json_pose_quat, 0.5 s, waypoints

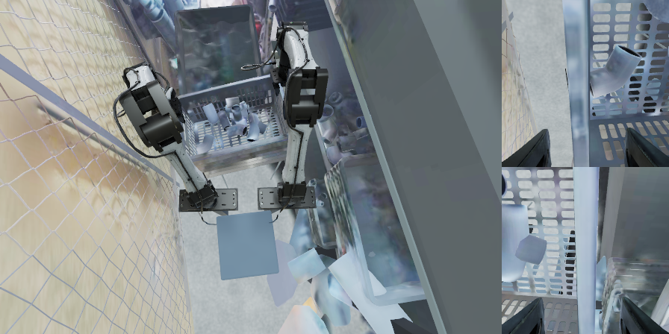R 403 -145 199, -19 -3 -98, 18 -98 0, 50. L 299 265 164, -16 -21 -96, 20 -96 18, 50. Camera -98 14 1027, 24 -3 -97, -3 -100 2
{"right": {"position": [0.403, -0.145, 0.199], "rotation": [0.007, 0.992, 0.088, -0.094], "gripper": 0.050}, "left": {"position": [0.299, 0.265, 0.164], "rotation": [0.098, 0.987, 0.094, -0.089], "gripper": 0.050}}

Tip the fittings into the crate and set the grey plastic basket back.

{"right": {"position": [0.393, -0.152, 0.144], "rotation": [0.011, 0.984, 0.087, -0.156], "gripper": 0.049}, "left": {"position": [0.290, 0.259, 0.109], "rotation": [0.101, 0.984, 0.091, -0.112], "gripper": 0.049}}
